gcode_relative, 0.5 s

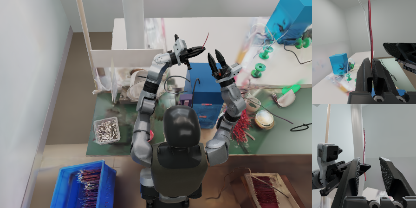R 327 -139 486, 72 42 56, 52 -85 -3, 30. L 367 -108 475, 18 -95 24, -96 -23 -18, 2. Camera -249 104 1060, 53 -3 -85, -3 -100 2

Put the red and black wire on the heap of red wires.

T1 G91 G1 X15.0 Y16.0 Z11.4 A3.4 B1.7 C2.8 S29.7
T2 G91 G1 X0.3 Y0.1 Z-0.2 A-0.1 B0.1 C-0.2 S0.0
